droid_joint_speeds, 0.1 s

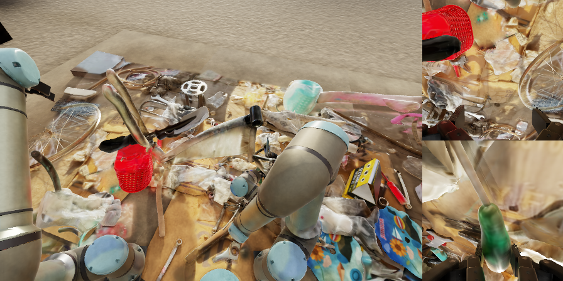R joints -40 -106 -156 -3 37 56, 451 -298 44, 65 -46 -61, 28 88 -37, 36. L joints 110 -107 81 -90 -99 17, 378 529 564, 46 0 -89, -1 100 0, 88. Camera -121 -48 960, 65 2 -76, 4 -100 1

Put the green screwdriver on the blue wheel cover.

[0.05, -0.23, 0.07, 0.39, -0.15, -0.33, 1.00, 0.00, 0.00, 0.00, 0.00, 0.00, 0.00, 0.00]
